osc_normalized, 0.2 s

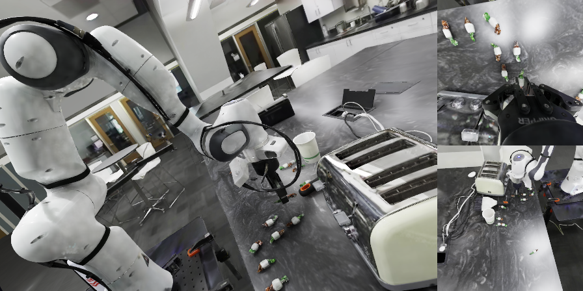R 479 12 67, -1 -1 -100, 24 97 -1, 20. Camera 309 -533 512, 13 94 -31, 84 -27 -47

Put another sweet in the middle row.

[-0.101, -0.139, -0.001, -0.007, 0.009, 0.055, 1.00]
